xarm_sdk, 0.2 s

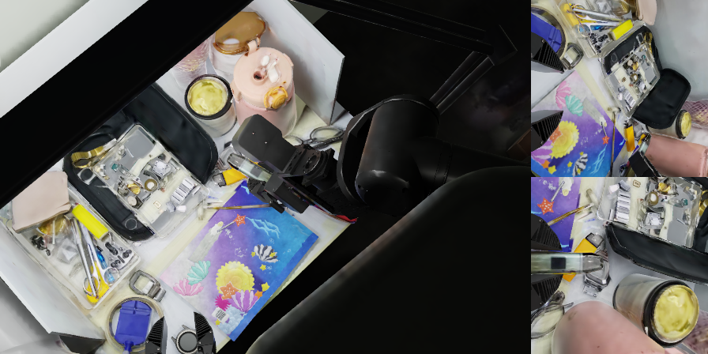R 319 -128 56, 46 14 -88, 29 -96 0, 24. L 230 111 95, 65 -44 -62, -56 -83 0, 41. Camera 144 26 1007, 17 -16 -97, -68 -74 0
right.set_servo_cartesian([319.2, -128.5, 56.5, -179.8, -28.7, 16.5])
right.set_gripper_position(220)
left.set_servo_cartesian([229.7, 111.0, 95.1, 180.0, -51.8, -33.9])
left.set_gripper_position(373)

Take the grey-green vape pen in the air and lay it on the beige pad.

right.set_servo_cartesian([319.0, -127.3, 58.0, -180.4, -29.2, 18.0])
right.set_gripper_position(0)
left.set_servo_cartesian([229.5, 110.2, 95.7, 181.0, -52.0, -35.5])
left.set_gripper_position(378)
